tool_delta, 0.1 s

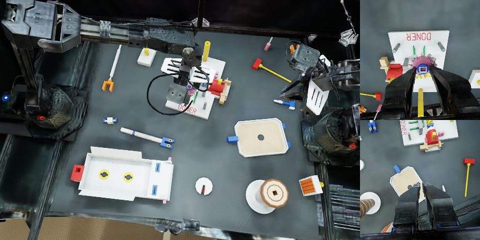R 285 591 313, -49 84 22, 42 0 91, 3. L 37 696 400, 5 100 1, -95 5 31, 21. Camera 802, 1 93 38, 100 -1 0

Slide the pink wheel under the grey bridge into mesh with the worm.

R500500500500500500499 L520495523496502500479
